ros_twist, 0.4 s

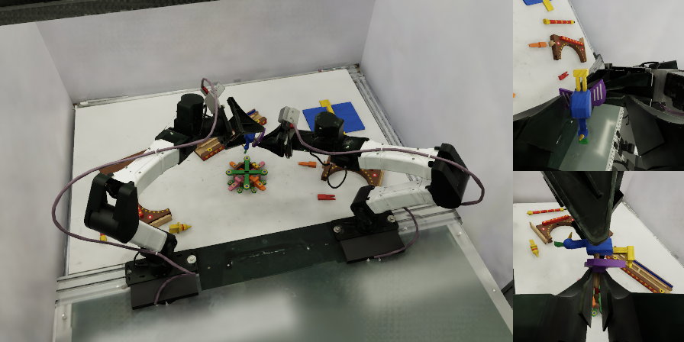R 195 -35 257, 45 89 -6, 87 -43 22, 7. L 207 -8 289, 26 -94 -23, -39 -32 86, 82. Camera -595 162 1148, 61 -14 -78, -22 -98 0

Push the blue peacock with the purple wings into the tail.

right_twist: {linear: {x: 0.000, y: 0.000, z: 0.000}, angular: {x: 0.00, y: 0.00, z: 0.00}}
right_gripper: {position: 0.000}
left_twist: {linear: {x: 0.001, y: 0.001, z: -0.007}, angular: {x: 0.09, y: 0.16, z: 0.04}}
left_gripper: {position: 0.082}
